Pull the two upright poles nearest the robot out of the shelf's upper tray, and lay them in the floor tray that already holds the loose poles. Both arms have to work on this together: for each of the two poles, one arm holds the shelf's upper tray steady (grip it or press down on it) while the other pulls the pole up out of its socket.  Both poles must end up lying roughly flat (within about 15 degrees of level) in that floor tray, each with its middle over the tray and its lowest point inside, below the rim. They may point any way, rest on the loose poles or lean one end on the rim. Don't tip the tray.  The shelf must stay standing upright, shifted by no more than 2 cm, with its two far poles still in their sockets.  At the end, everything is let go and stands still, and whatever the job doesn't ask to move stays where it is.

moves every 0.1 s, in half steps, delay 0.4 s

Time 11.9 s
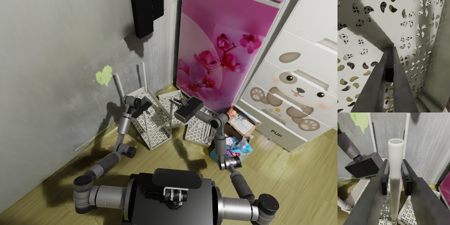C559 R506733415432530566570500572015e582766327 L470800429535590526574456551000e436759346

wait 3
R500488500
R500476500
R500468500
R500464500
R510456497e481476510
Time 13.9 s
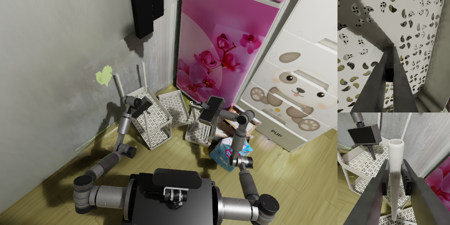C559 R537738408429544554548474584015e600764331 L470800429535590526574456551000e436759346

R534598501513470463490
R530600502513472463490e509510491
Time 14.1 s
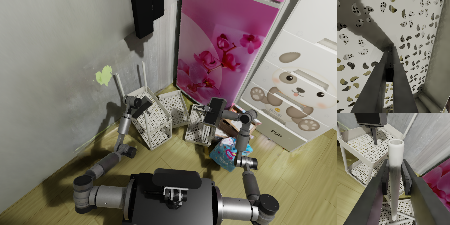C559 R543748407430552549533463587015e606764330 L470800429535590526574456551000e436759346

R528598504513472461490e501510492
R522600504513470461490
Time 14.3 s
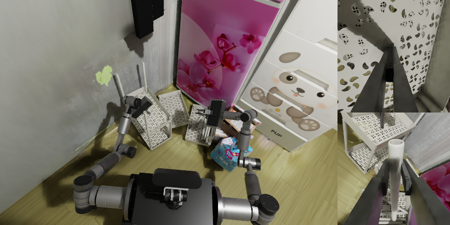C559 R547759407434561544517455588015e610765330 L470800429535590526574456551000e436759346

R521600506513472461490
R521600506513472461490
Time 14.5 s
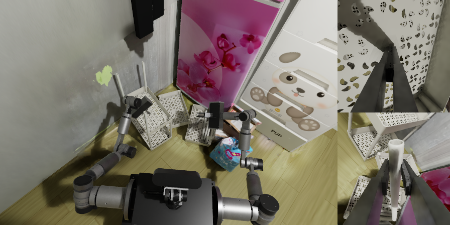C559 R551769408438568540500449586015e612765329 L470800429535590526574456551000e436759346

R519600507513470461490
R517602507513472461490
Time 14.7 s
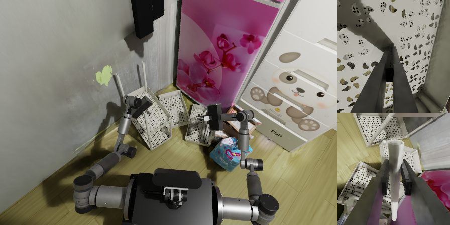C559 R554780408445575537482446582015e613767328 L470800429535590526574456551000e436759346

R515600507513472463490e481520487
R515600507513470463490e477522486
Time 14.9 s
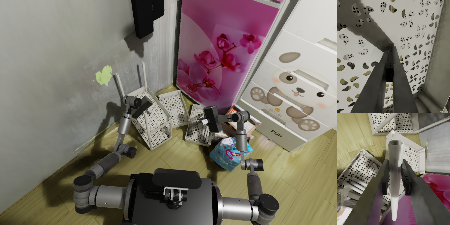C559 R556791409452580535464446576015e613767327 L470800429535590526574456551000e436759346

R513602507513470461490
R515600507513472461490
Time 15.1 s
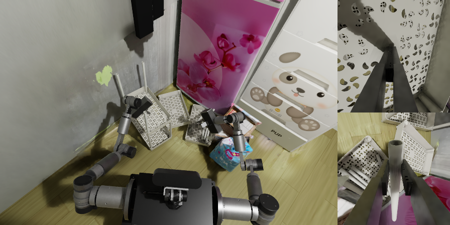C559 R558802410461585535448449568015e613769326 L470800429535590526574456551000e436759346

R515600507513472461490
R515598507513470461490
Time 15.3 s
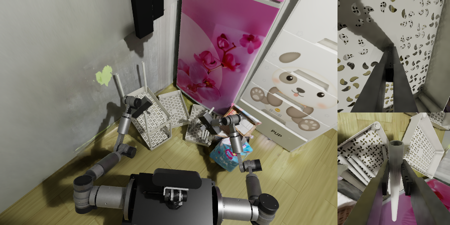C559 R560813411470589536434454559015e612771325 L470800429535590526574456551000e436759346

R513594507513472463490
R510578505508482475490
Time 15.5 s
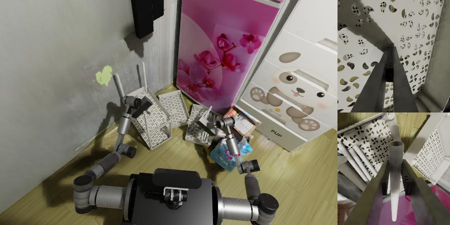C559 R562824412480591537421462549015e610773323 L470800429535590526574456551000e436759346

R508560503503490488490
R504532502502496496490
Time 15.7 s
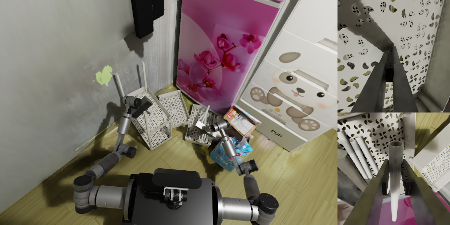C559 R564835412489591540411473538015e608775322 L470800429535590526574456551000e436759346

R500506500e491506493
hold
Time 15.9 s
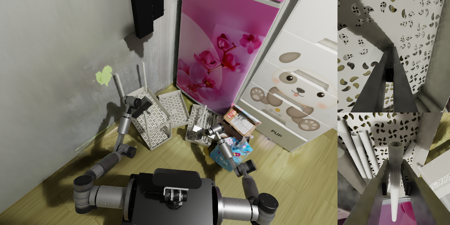C559 R565845413497590543406483528015e607776321 L470800429535590526574456551000e436759346

hold
hold
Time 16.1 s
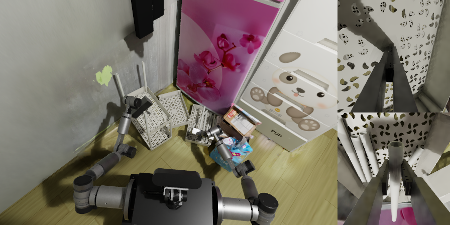C559 R566850413499590544404486525015e605777320 L470800429535590526574456551000e436759346

hold
R500530500502500500490
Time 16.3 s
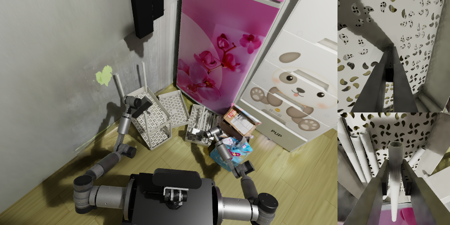C559 R566851414499590544404486525015e605778319 L470800429535590526574456551000e436759346

R500558502504502502490
R498562500
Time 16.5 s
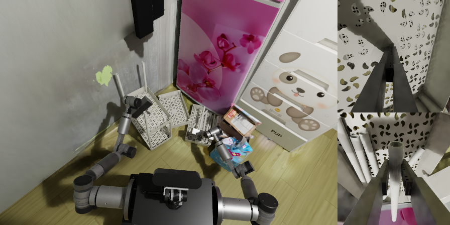C559 R566851414499590544404486525015e604778319 L470800429535590526574456551000e436759346

R498558500
R498542500
R498526500
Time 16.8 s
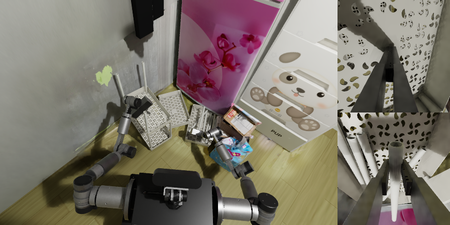C559 R566855414498589545404485525015e604779319 L470800429535590526574456551000e436759346

R498512500
hold
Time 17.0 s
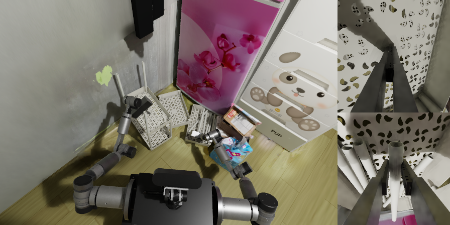C559 R566862414498589546405485526015e602779318 L470800429535590526574456551000e436759346

hold
hold
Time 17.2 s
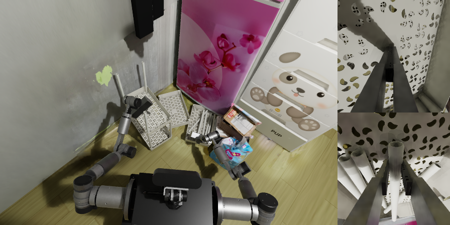C559 R566866414499589546405485526015e600780318 L470800429535590526574456551000e436759346

R500500500502500500515
R500500500502500500515
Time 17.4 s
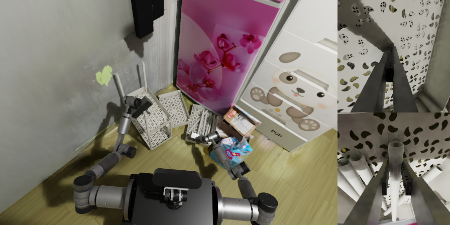C559 R566867414499589545405485526015e600780318 L470800429535590526574456551000e436759346

R500500500500500500510
hold
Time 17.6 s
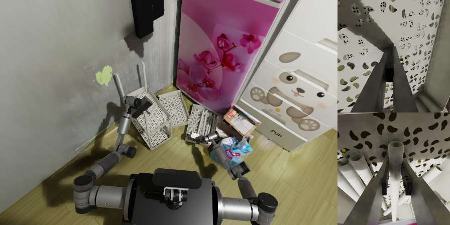C559 R566867414499589545405485526015e600780318 L470800429535590526574456551000e436759346

hold
hold
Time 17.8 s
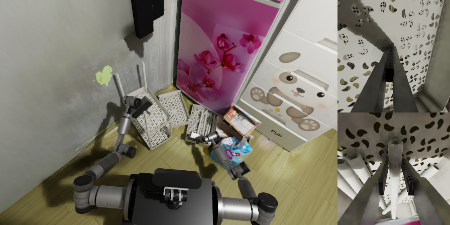C559 R565867414498589546404485525024e600780317 L470800429535590526574456551000e436759346

R500476498
R500454496
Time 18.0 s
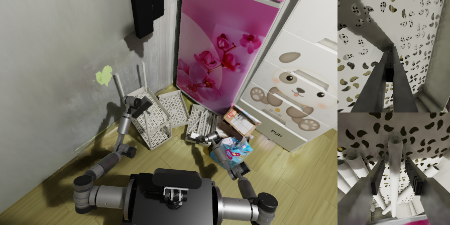C559 R565867414498589546404485525029e599780317 L470800429535590526574456551000e436759346

R501430492496504506500
R501410488493508513500
R491394485488518525500
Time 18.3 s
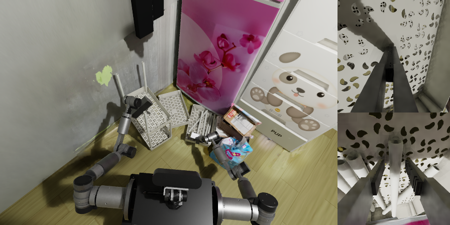C559 R565866414498589546404485525029e600780317 L470800429535590526574456551000e436759346

R480384481483526535500
R466382481483528537500
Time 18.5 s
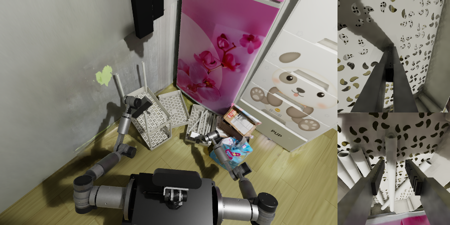C559 R564860413497589546405484525029e602780317 L470800429535590526574456551000e436759346

R456384479483528537500
R448388476481526538500
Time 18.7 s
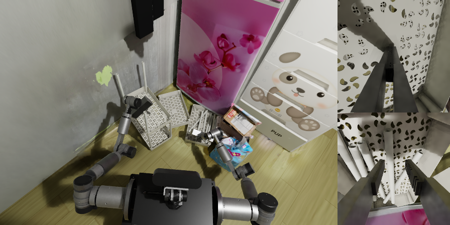C559 R564850411493590543407479531029e606779318 L470800429535590526574456551000e436759346

R442392475481526540500
R434396475483526539500
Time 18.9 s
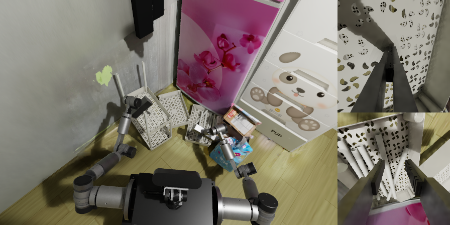C559 R561837409485591538415469542029e607777319 L470800429535590526574456551000e436759346

R430398474481526538500
R424402474481526538500
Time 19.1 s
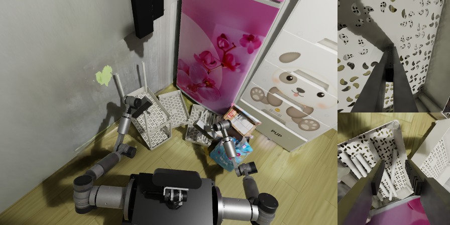C559 R557825406476591533426460554029e607775322 L470800429535590526574456551000e436759346

R420402474483526539500e446496500
R418406472483526539500e439500495
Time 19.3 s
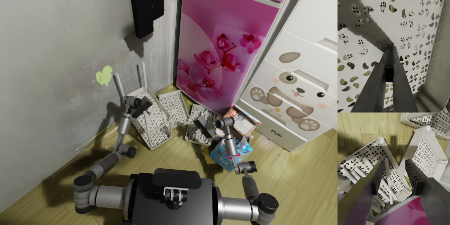C559 R550813404465589530438454564029e605773323 L470800429535590526574456551000e436759346

R415408471481526540500
R415410471481526538500
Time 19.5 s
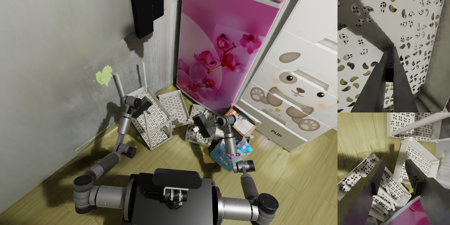C559 R542802401456585528453451574029e601772325 L470800429535590526574456551000e436759346

R416408473483526537500
R416408473483526539531
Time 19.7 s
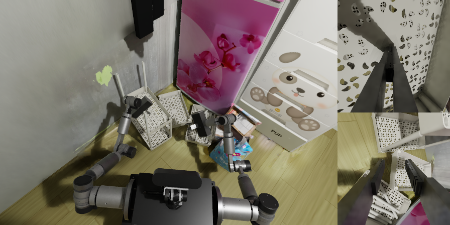C559 R533791398446579528469450581029e596771325 L470800429535590526574456551000e436759346

R415408471481526540531
R416408473481526538520
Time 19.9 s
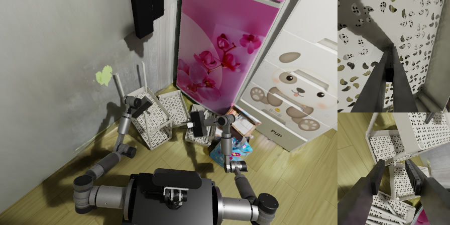C559 R524781395437572529485453587029e590771324 L470800429535590526574456551000e436759346

R413408471483526537507
R415408471483526539500
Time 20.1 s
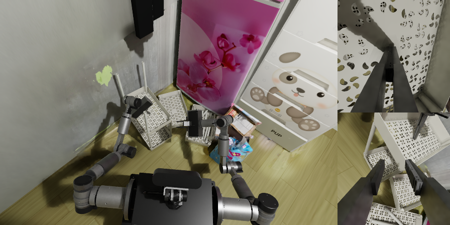C559 R515771392430565531501458591034e583771323 L470800429535590526574456551000e436759346

R415406471483526539500
R426418476485524533500
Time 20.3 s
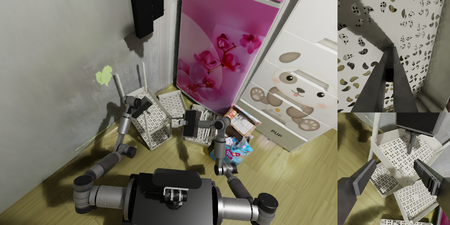C559 R506761389425556534516466593056e575771320 L470800429535590526574456551000e436759346

R434426477486520531500
R446442480490512521500e479490492
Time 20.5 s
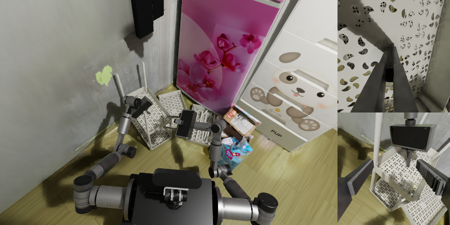C559 R497751386421547538530476592060e567770316 L470800429535590526574456551000e436759346

R461456485497506508500e503488518
R482478495
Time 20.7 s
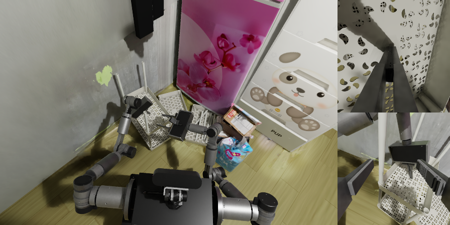C559 R488741384419538544542488590060e559769311 L470800429535590526574456551000e436759346

R496494498
hold
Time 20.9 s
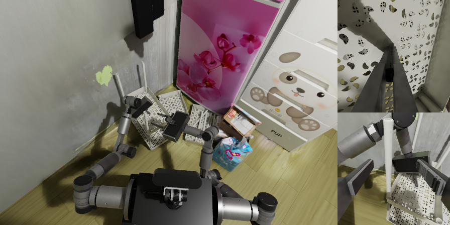C559 R482734381418532547549497587060e554768308 L470800429535590526574456551000e436759346

hold
R483506511498500500484 L500504498
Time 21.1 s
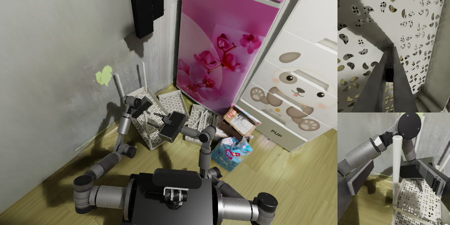C559 R478730380418530549551499586060e554767309 L470800429535590526574456551000e436759346

R466512525498500500484 L498506496
R460512529500500500492e514496519 L498506496
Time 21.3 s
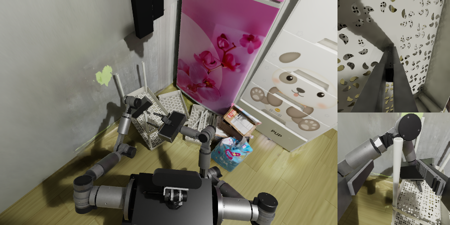C559 R478730380418530549551499586060e554767309 L470800429535590526574456551000e436759346

R460514527e518494525 L500504498
R472512522500500500483 L498504498
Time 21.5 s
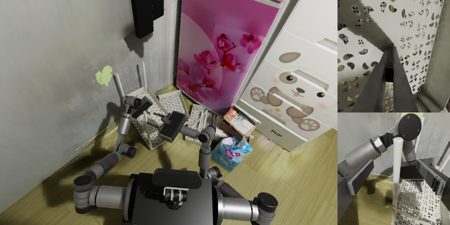C559 R478730381418531549551499586056e554767310 L470800429535590526574456551000e436759346

R481508516498500500483 L498504498
R491502507500500500464 L500504498
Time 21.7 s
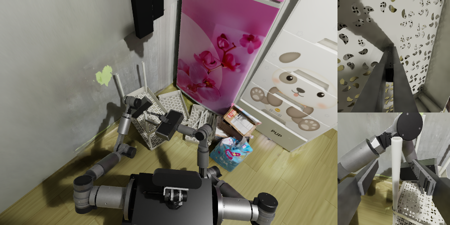C559 R473731383418531549551500586046e554766310 L470800429535590526574456551000e436759346

R498500500500500500469 L500504498
R500500500500500500480 L498504498
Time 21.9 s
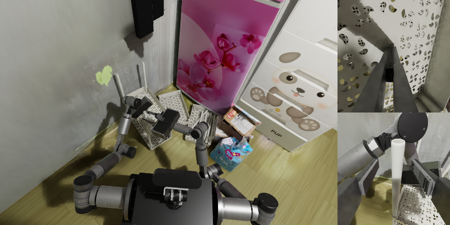C559 R469733386418531549551500586041e555765313 L470800429535590526574456551000e436759346

R500500500500500500486e508502505 L498504498
R500500500500500500486 L500504498
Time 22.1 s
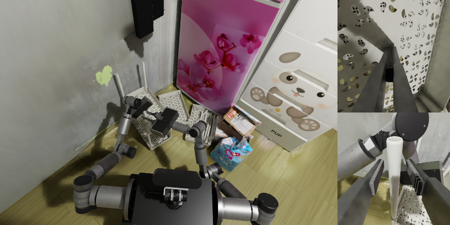C559 R468734388419531549551500586026e555765313 L470800429535590526574456551000e436759346

R500498500500500502486 L500504498
L498504498
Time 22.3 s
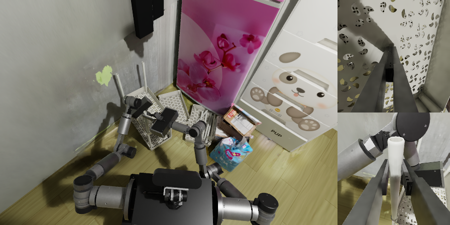C559 R468734388418531549551500586015e555765313 L470800429535590526574456551000e436759346

L498504498
L500504498
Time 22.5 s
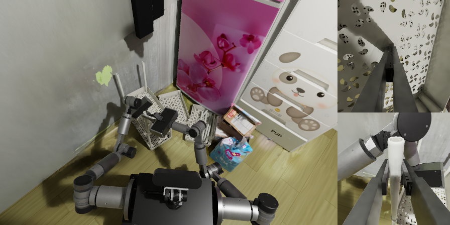C559 R468734388418531549551500586015e555765314 L470800429535590526574456551000e436759346

L500504498
L498504498
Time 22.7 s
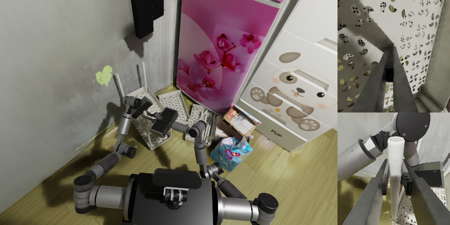C559 R468734388418531549551500586015e556765314 L470800429535590526574456551000e436759346

L498504498
L500504498
L500504498
R500488500 L498504498
R500476500 L498504498
R500470500 L498504498
R498466500 L500504498
R508460499e508474529 L500504498
